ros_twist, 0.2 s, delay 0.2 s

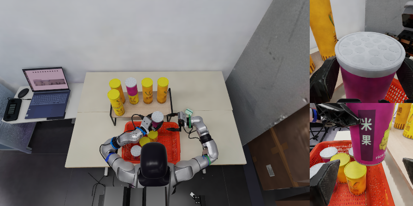R 290 -85 225, 6 98 -19, 100 -7 -1, 80. L 298 -24 270, 68 -73 -9, -74 -68 -1, 67. Camera -129 11 1174, 50 -2 -86, -3 -100 1

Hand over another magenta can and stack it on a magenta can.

right_twist: {linear: {x: 0.000, y: 0.000, z: 0.000}, angular: {x: 0.00, y: 0.00, z: 0.00}}
right_gripper: {position: 0.081}
left_twist: {linear: {x: 0.000, y: 0.000, z: 0.000}, angular: {x: 0.00, y: 0.00, z: 0.00}}
left_gripper: {position: 0.054}
